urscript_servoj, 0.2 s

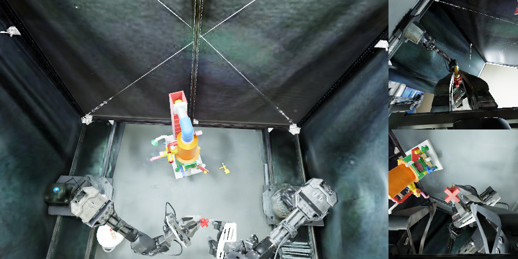R joints 41 4 -6 -40 93 -138, -144 -87 290, 50 40 -77, -86 14 -49, 52. L joints -32 27 18 117 82 82, -105 -52 229, 52 -82 22, 55 52 65, 12. Camera -207 7 1226, 44 -2 -90, 4 -100 4
servoj([0.7109, 0.0681, -0.1126, -0.6935, 1.6203, -2.4152]) # right
rq_move(43) # right
servoj([-0.5644, 0.4665, 0.3169, 2.0353, 1.4280, 1.4227]) # left
rq_move(206) # left

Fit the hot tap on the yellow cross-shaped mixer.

servoj([0.6753, 0.0655, -0.0574, -0.6877, 1.5574, -2.3939]) # right
rq_move(44) # right
servoj([-0.5616, 0.4653, 0.3162, 2.0335, 1.4279, 1.4260]) # left
rq_move(255) # left
